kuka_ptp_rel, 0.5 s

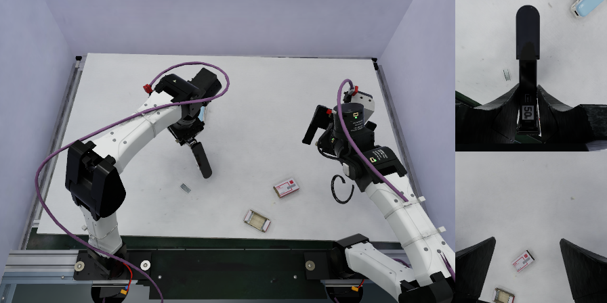R joints 18 56 55 -37 18 29, 286 -255 219, 81 -8 -58, -23 -95 -20, 94. L joints -37 105 101 -77 -23 -75, 316 119 164, 35 24 -90, 64 -77 4, 23. Camera -175 12 948, 49 -1 -87, 0 -100 1

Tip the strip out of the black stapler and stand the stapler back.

L: PTP_REL {A1 7.91, A2 -4.40, A3 -7.36, A4 15.69, A5 1.26, A6 17.91}
L: GRIP(0.0)
